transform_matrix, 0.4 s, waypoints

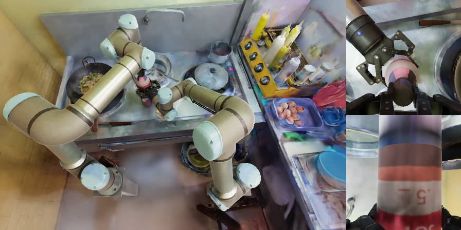R 563 183 147, 80 59 -9, -59 81 0, 85. L 556 176 249, 1 -1 -100, 11 99 0, 32. Camera -129 -2 1016, 46 -1 -89, -1 -100 0
right matrix: -0.068 -0.592 0.803 0.563 -0.056 0.806 0.590 0.183 -0.996 -0.005 -0.088 0.147; gripper: 0.085
left matrix: -0.994 0.113 0.011 0.556 0.113 0.994 -0.005 0.176 -0.011 -0.004 -1.000 0.249; gripper: 0.032

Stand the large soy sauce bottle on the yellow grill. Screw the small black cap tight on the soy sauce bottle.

right matrix: -0.066 -0.593 0.802 0.563 -0.055 0.805 0.590 0.183 -0.996 -0.005 -0.086 0.147; gripper: 0.045
left matrix: -0.895 0.446 0.005 0.555 0.446 0.895 0.002 0.176 -0.004 0.004 -1.000 0.243; gripper: 0.000
